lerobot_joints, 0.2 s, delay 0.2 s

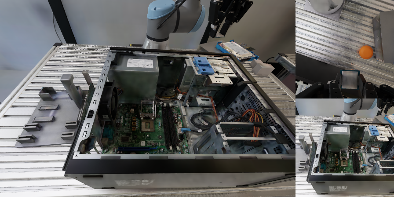R joints 98 -125 130 -96 -90 -8, 168 -229 220, 0 1 -100, 96 27 0, 37. Camera -107 -668 385, 9 65 -75, 100 -5 7
{"j1.pos": 98.5, "j2.pos": -124.8, "j3.pos": 130.0, "j4.pos": -95.5, "j5.pos": -90.0, "j6.pos": -7.5, "grip.pos": 43}

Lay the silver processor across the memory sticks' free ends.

{"j1.pos": 127.2, "j2.pos": -116.8, "j3.pos": 127.1, "j4.pos": -100.5, "j5.pos": -90.1, "j6.pos": 18.2, "grip.pos": 0}
